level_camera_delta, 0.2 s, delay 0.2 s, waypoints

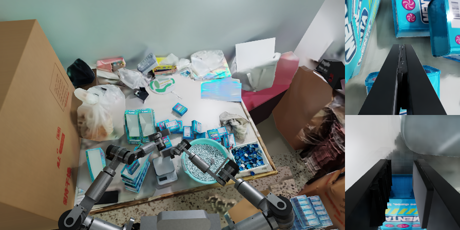R -12 1367 637, -18 88 44, -92 0 -39, 21. L -66 1331 749, 5 85 53, 94 -22 27, 0. Camera 1398, 1 82 57, 100 -1 0

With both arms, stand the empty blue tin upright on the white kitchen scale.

R500488496497500499498 L505480490499500500500
